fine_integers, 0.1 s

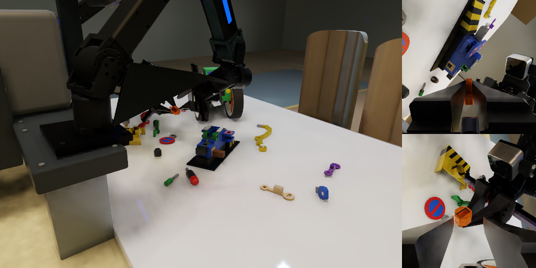R 319 -31 144, -26 81 -53, 25 58 77, 35. L 329 11 104, 23 -92 -32, 65 -10 75, 8. Camera -146 -737 383, 56 74 -37, 79 -61 0
31922,-3142,14356,-1423,-24736,-12838,3486,32928,1050,10354,17130,8269,-2789,776

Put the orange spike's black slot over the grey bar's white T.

31655,-3053,14253,-1445,-24507,-12936,3596,31987,776,10918,17175,7397,-2939,0
